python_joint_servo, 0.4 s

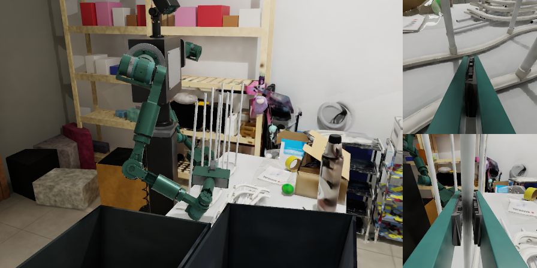R joints -109 64 96 -76 121 88 -116, 293 -245 208, -1 100 -2, 100 0 -5, 10. L joints 101 115 -75 -49 8 -23 22, 262 51 35, 71 -60 -36, -64 -77 0, 0. Torso joints 13. Base. Head -15 58. Camera 435 -1515 821, -15 93 -34, 99 16 0
right.servo_j([-1.896, 1.121, 1.670, -1.321, 2.110, 1.533, -2.018])
right.gripper.move(0.010)
left.servo_j([1.771, 2.003, -1.313, -0.850, 0.131, -0.393, 0.380])
left.gripper.move(0.000)
torso.move(0.013)
base.move(0.000, 0.000, 0.000)
head.move(-0.259, 1.012)

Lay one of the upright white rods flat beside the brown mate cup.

right.servo_j([-1.954, 1.075, 1.730, -1.566, 2.147, 1.468, -1.829])
right.gripper.move(0.000)
left.servo_j([1.781, 2.013, -1.326, -0.881, 0.137, -0.336, 0.388])
